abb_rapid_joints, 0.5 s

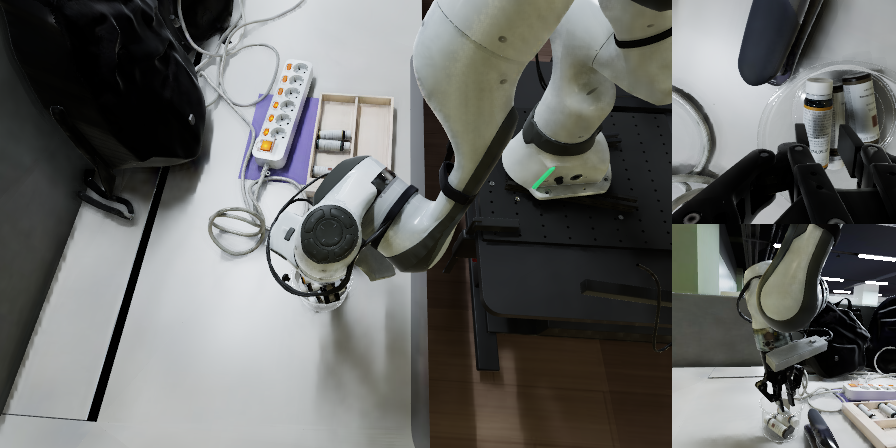R joints 41 25 -5 -128 -22 148 35, 438 278 69, 8 -24 -97, -34 91 -25, 28. Camera 383 585 875, 4 -45 -89, -100 -7 -1
MoveAbsJ [41.2,25.3,-5.0,-128.0,-21.6,147.7,34.7], vmax, fine, tool0;
g_MoveTo 27.9;

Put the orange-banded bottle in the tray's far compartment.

MoveAbsJ [41.0,28.4,-5.6,-127.4,-22.1,150.7,35.3], vmax, fine, tool0;
